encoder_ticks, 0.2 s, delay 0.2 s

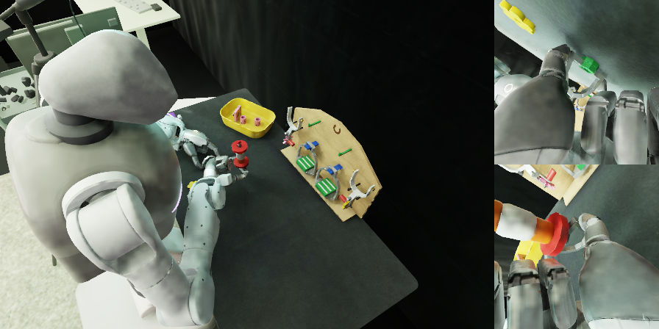R joints 20 -26 32 104 96 1 9, 407 38 98, 100 1 -7, 0 -100 -9, 64, tips -57 -60 202, -56 -139 201, -27 -79 96, -7 -82 91, 12 -87 82. L joints 14 -64 39 101 -100 -16 7, 328 178 11, 1 -62 -79, 100 2 0, 64, tips -59 59 197, -59 138 198, -26 79 97, -7 82 92, 11 86 82. Camera 86 -554 926, 32 54 -78, 86 -51 0
2273,1750,2417,3227,3143,2061,2155,64,-57,-60,202,-56,-139,201,-27,-79,96,-7,-82,91,12,-87,82,2204,1319,2492,3192,914,1865,2125,64,-59,59,197,-59,138,198,-26,79,97,-7,82,92,11,86,82

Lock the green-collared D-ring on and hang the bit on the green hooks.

2273,1750,2417,3227,3143,2061,2155,21,-58,-59,202,-56,-138,201,-27,-79,96,-7,-82,91,12,-87,82,2241,1245,2538,3354,963,1931,2015,21,-59,59,197,-59,138,198,-26,79,97,-7,82,92,11,86,82
